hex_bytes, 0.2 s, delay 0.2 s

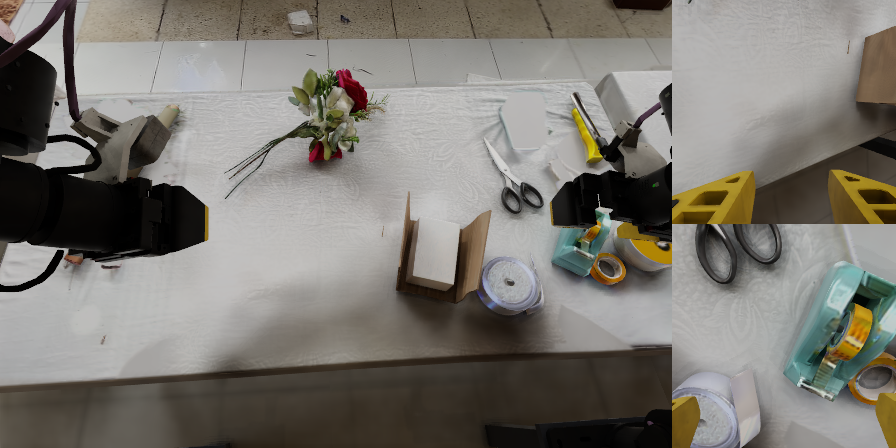R 370 463 231, -11 99 11, 99 12 -10, 93. L -148 363 168, 48 84 25, 88 -48 -6, 38. Camera 556, 2 90 44, 100 -3 0

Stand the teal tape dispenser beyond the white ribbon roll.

82B8237FC7B57D78F1000800800800800800800963
